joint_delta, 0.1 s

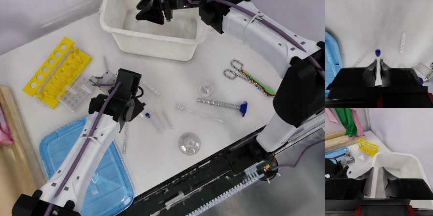R joints 3 109 87 4 -56 -15, 506 -148 248, 50 85 -16, 86 -51 0, 27. L joints -45 119 90 -44 -9 -57, 317 -8 46, 32 -9 -94, 22 -96 17, 11. Camera 141 -27 741, 19 -9 -98, -47 -88 -1

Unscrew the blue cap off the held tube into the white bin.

R540436402580555553501 L488401411634477578489
